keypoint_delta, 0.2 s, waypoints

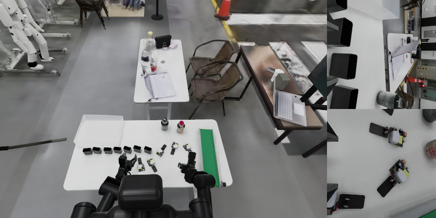R 189 1249 468, -4 82 57, 98 14 -14, 63. L -209 1229 534, 15 35 92, 99 -3 -15, 71. Camera 1307, 2 78 62, 100 -3 0

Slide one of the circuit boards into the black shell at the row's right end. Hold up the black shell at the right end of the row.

R515490520509518476498516466 L530493512499508494509507497
